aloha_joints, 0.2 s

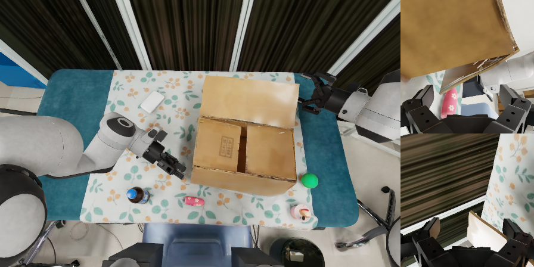R joints -30 24 5 -113 86 117 -68, 672 -350 235, 62 71 -34, -47 -1 -89, 85. L joints 18 28 -17 -129 -49 100 41, 370 56 110, -48 -82 -31, -45 -7 89, 85. Camera 244 -14 848, 36 2 -93, 4 -100 0
[0.319, 0.497, -0.305, -2.252, -0.854, 1.747, 0.713, 1.00, -0.516, 0.412, 0.095, -1.965, 1.501, 2.046, -1.179, 0.99]

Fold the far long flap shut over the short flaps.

[0.319, 0.497, -0.305, -2.252, -0.854, 1.747, 0.713, 1.00, -0.521, 0.267, 0.081, -2.057, 1.470, 2.021, -1.115, 1.00]
